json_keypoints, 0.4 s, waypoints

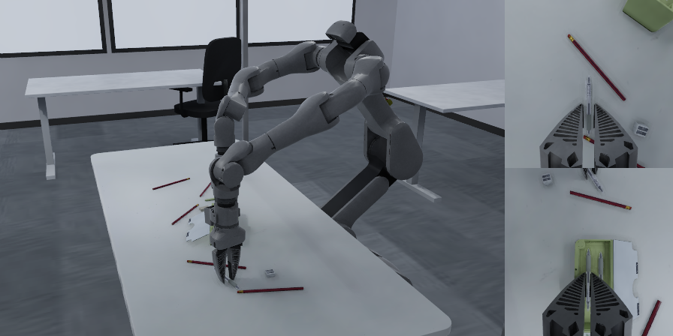R 499 98 50, 4 13 -99, 95 -31 -1, 9. L 595 394 15, 0 0 -100, -97 -26 0, 24. Camera 995 1677 850, -33 -88 -34, -94 35 0
{"right": {"points": [495.2, 82.4, 169.2, 485.8, 102.7, 50.5, 513.1, 94.0, 50.3]}, "left": {"points": [594.2, 394.5, 134.9, 573.2, 388.3, 14.9, 616.0, 399.9, 15.0]}}

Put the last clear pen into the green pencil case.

{"right": {"points": [496.6, 82.7, 170.9, 490.5, 102.3, 52.1, 512.1, 95.4, 52.0]}, "left": {"points": [594.2, 394.5, 134.9, 574.0, 388.5, 14.9, 615.2, 399.7, 15.0]}}
